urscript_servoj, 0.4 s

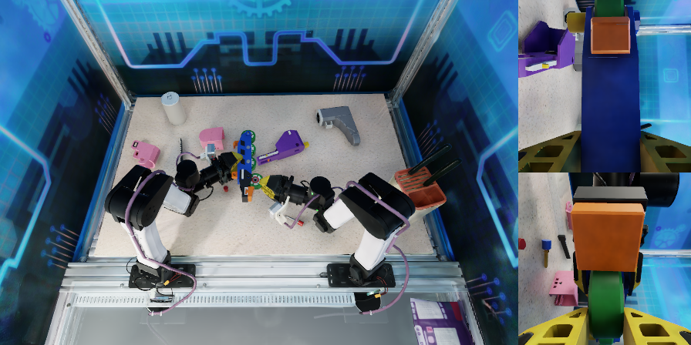R joints 36 100 19 80 -34 -92, 253 -8 144, 35 94 -1, -1 2 100, 20. L joints -21 105 26 77 37 -90, 339 67 145, 53 -85 -3, 1 -2 100, 33. Camera -164 -8 951, 49 1 -87, 0 -100 -2
servoj([0.6261, 1.7538, 0.3327, 1.4043, -0.5867, -1.6034]) # right
rq_move(201) # right
servoj([-0.3642, 1.8243, 0.4523, 1.3498, 0.6507, -1.5664]) # left
rq_move(166) # left

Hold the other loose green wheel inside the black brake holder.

servoj([0.6448, 1.7692, 0.3583, 1.4064, -0.5764, -1.5741]) # right
rq_move(238) # right
servoj([-0.3741, 1.8264, 0.4544, 1.3645, 0.6598, -1.5723]) # left
rq_move(203) # left
